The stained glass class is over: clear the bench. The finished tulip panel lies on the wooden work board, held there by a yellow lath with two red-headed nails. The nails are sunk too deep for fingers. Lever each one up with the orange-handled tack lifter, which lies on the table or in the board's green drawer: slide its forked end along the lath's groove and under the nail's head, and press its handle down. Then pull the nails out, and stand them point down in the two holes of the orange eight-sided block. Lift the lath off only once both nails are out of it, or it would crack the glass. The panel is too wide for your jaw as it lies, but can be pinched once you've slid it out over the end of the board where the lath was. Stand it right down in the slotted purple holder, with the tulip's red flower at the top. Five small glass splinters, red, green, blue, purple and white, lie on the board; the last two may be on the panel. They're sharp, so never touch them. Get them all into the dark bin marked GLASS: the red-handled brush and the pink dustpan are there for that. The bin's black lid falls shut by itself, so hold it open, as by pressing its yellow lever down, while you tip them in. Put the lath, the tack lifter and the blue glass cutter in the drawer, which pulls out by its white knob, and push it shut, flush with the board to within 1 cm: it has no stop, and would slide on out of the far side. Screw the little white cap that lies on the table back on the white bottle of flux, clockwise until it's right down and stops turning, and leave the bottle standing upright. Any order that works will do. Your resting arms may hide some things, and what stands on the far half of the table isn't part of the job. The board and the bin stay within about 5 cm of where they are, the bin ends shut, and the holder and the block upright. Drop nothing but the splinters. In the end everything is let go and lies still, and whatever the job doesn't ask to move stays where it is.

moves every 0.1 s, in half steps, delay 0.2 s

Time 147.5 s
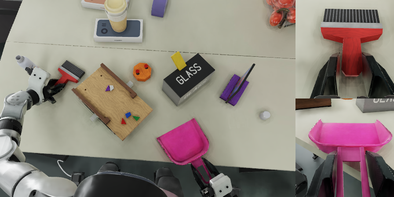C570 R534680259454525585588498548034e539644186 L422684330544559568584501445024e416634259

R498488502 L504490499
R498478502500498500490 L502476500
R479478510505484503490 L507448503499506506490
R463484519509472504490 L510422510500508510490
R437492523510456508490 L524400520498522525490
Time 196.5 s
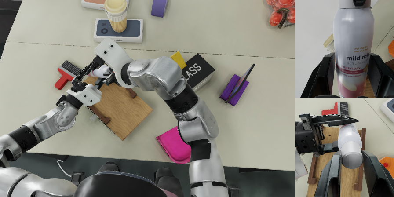C570 R471641315443572540559502580023e523620271 L464649325554498584560571463036e412629255

L498506500
L498506500
L498504500
L498504500
R500498502500500500527 L498504500
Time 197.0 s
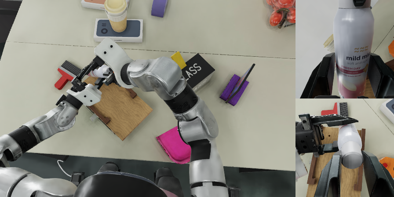C570 R471641315443572540560502580023e523620271 L464649325554498584560571463036e412629255

R500498502502500500527 L500504500
R500498498500498500521
R500508488495496497505 L494500503
R500508490495496497500 L494500503
R497504492 L496500503
R497502494
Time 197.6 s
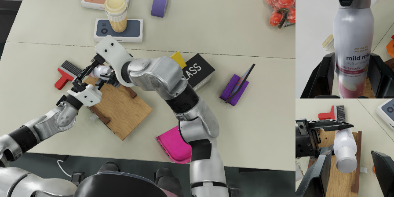C570 R471640317443570543561500579049e524620272 L465649324555499583559571462036e412629255

R505494493
R512486490
R522472486499500504500
R532466484499502506500
R538468487498506513500
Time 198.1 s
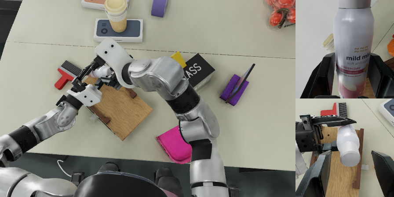C570 R473638315444571541560501580050e525620271 L465649325554498584559571463036e412629255

R541476493497508519500
R549488503498516533500 L488498502501496494490
R560494516502524542500 L479496506500490490490
R574498517508534545500e571572457 L450494513500480480490
R584494515514540542500e575570444 L425490522499470472490
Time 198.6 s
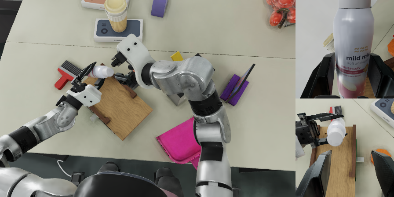C570 R484637315438563546567513573050e534626268 L463650325553497585561570464036e412629254

R590496494518542533500 L397494529499458462490
R594498481523544524500 L384494531500452453490
R608496466525540506500 L374502533499448451490
R614496457525536493500e562532404 L368504534499448451490
R609498442521524482500e567508397 L366512532499448451490
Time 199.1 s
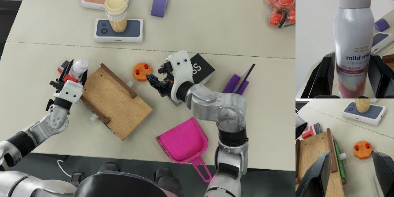C570 R508641314448545573585521548050e549641252 L442650330523489597586549485036e412633252

R599502431518514476500 L363518531499448451490
R577498433514502477500 L365528528500448453490e524548500
R573498440512500476500 L363532529500446453490e530548509
R553496458507498482500 L368536526498450458490
R537498471506500487500e519480446 L372540523497454462490
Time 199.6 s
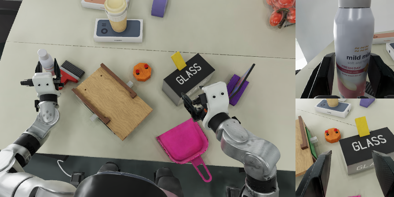C570 R529643299463544582592502540050e560644232 L414657337480490597597512522036e417642252

R520498488503500493500e512482467 L411546514497468474490
R509498496 L440552505498478486490
R504496501 L469540499500490498490
R506502499 L483528497
R506502499 L489510498
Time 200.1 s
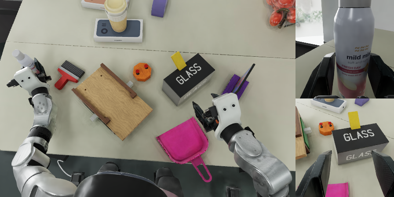C570 R533642296465544583591495541050e562641224 L398667340457499590590494543036e425648258

R506502499 L496500499
R506502499
R504502499 L504498501
R504502499 L505498503
L505498503
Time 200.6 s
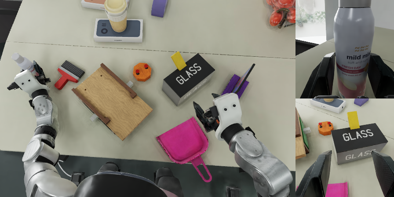C570 R534642296466544583591495540050e563641223 L396670339455498589589494545036e429650261

hold
hold
hold
hold
hold
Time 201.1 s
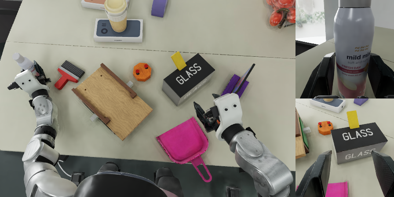C570 R534643296466544583591496540050e563641223 L396670340456498590590495544036e429650261

hold
L500500500500500500530
L500500500500500500530
L500500500500500500524
L500500500500500500506
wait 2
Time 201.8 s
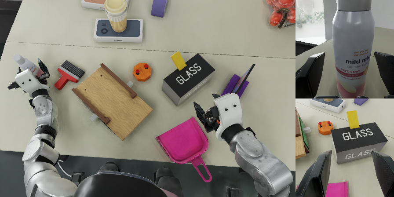C570 R534643296466544583591496540050e563641223 L397669340456498590590495544064e429650260

hold
L503500491
L507498484
L521496468
L533494456
L543492447
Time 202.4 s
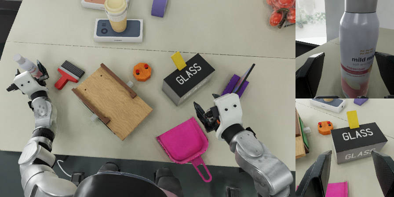C570 R534643296466544583591496540050e563641223 L396669336454498589589495546065e426649256

L547490447501504496500
L537486459
L528488473
L514492487
L505496493
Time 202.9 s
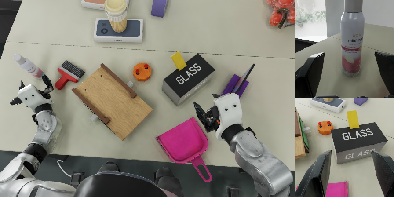C570 R534643296466544583591496540050e563641223 L402668326456499590589495544065e418647247

L499498496
L499498496
L497500496
hold
hold
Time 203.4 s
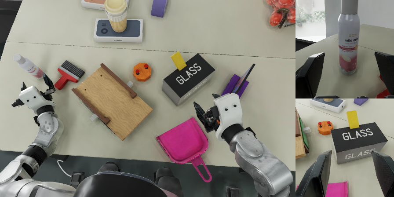C570 R534643296466544583591496540050e563641223 L404667325456499590590494544065e417647246

hold
hold
hold
hold
hold
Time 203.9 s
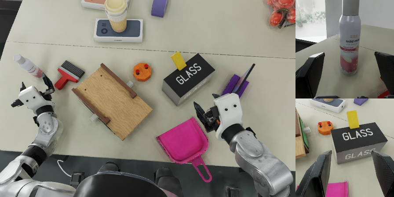C570 R534643296466544583591496540050e563641223 L403667325455498590589494544065e417647246

hold
hold
hold
hold
hold
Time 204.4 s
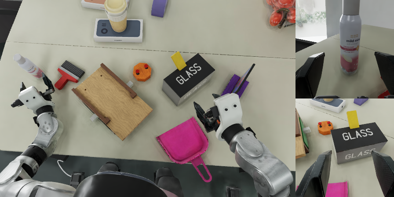C570 R534643296466544583591496540050e563641223 L403667325455498589589494544065e417647245

hold
hold
hold
hold
hold
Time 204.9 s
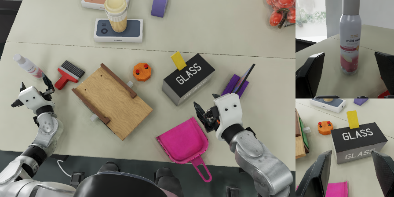C570 R534643296466544583591496540050e563641223 L403667325455498589589494544065e417647245

done
